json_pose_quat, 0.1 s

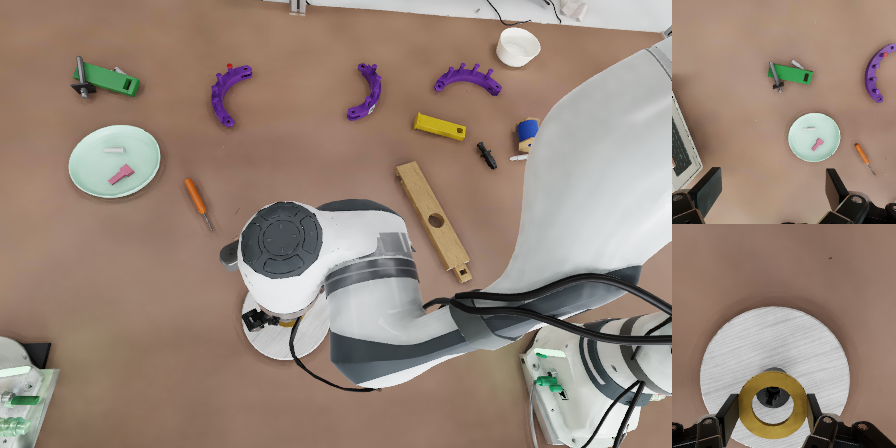R 98 22 75, 1 1 -100, 50 -87 0, 61. L 575 491 475, -7 1 -100, -8 -100 0, 88. Camera -3 7 706, 38 -11 -92, -4 -99 10
{"right": {"position": [0.098, 0.022, 0.075], "rotation": [0.004, -0.966, -0.259, -0.008], "gripper": 0.061}, "left": {"position": [0.575, 0.491, 0.475], "rotation": [0.002, -0.999, 0.038, 0.034], "gripper": 0.088}}

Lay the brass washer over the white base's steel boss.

{"right": {"position": [0.100, 0.025, 0.073], "rotation": [0.002, -0.965, -0.261, -0.007], "gripper": 0.021}}
